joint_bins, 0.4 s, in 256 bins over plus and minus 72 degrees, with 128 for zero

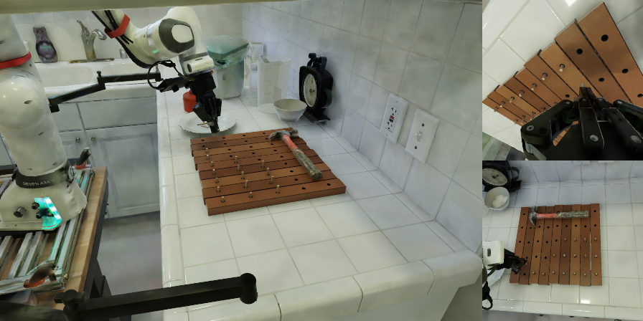R joints 18 -6 -1 -145 -36 139 82, 462 73 85, 18 -33 -92, 62 77 -15, 4. Camera 344 -796 500, 19 83 -52, 97 -23 0

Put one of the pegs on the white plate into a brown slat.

121 134 130 131 94 128 162 0
